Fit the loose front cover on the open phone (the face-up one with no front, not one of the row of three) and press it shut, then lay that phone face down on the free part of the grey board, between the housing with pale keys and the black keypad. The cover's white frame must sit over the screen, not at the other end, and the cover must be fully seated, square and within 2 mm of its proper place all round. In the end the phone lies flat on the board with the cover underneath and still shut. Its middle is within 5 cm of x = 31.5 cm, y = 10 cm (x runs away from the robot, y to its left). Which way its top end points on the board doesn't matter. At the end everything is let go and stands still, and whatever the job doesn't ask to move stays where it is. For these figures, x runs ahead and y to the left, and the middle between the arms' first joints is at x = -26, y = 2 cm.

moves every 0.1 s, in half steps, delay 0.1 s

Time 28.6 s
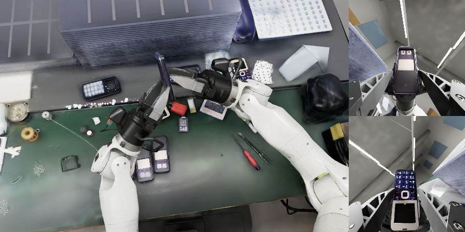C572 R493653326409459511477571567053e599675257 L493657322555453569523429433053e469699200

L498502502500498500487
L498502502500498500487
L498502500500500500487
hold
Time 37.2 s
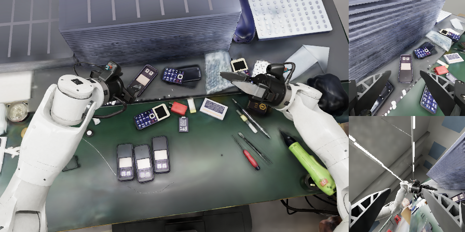C572 R531661327409459511476571567073e613668248 L464695343540574554581499442069e411661235

hold
hold
hold
hold
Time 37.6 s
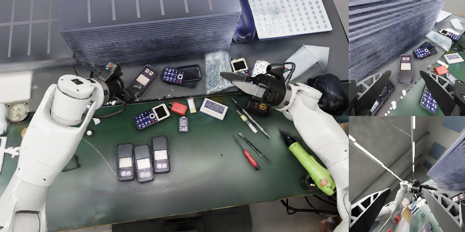C572 R531661327409459511476571567073e613668248 L464695343540574554581499442069e411661235

hold
hold
hold
hold
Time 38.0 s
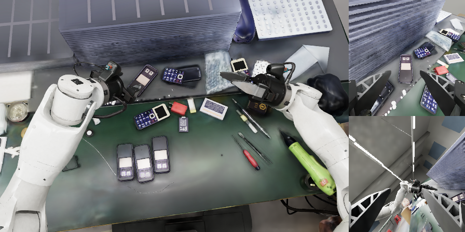C572 R531661327409459511476571567073e613668248 L464695343540574554581499442069e411661235

done
